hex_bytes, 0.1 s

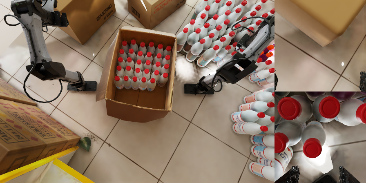R 594 761 425, 13 99 7, 74 -5 -68, 46. L -428 675 548, 0 89 45, 100 1 -1, 94. Camera 979, 0 97 24, 100 0 0

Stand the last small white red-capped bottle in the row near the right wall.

7FF8027DA7EB8288047FA800800800800800800000
